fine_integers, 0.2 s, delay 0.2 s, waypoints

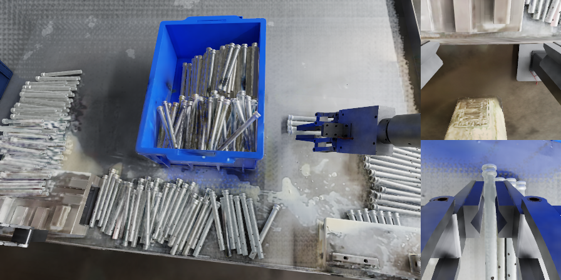R 606 -66 47, 30 50 -81, 94 0 35, 10. L 318 467 147, 2 -1 -100, -1 -100 1, 82. Camera 338 45 650, 36 16 -92, 12 -98 -12
60589,-6589,4709,-19437,-21324,-9061,1000,31811,46740,14682,31271,-227,345,8180

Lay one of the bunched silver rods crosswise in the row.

61161,-6532,2684,-19522,-21198,-8936,2278,31955,46849,14826,31278,-203,347,8180
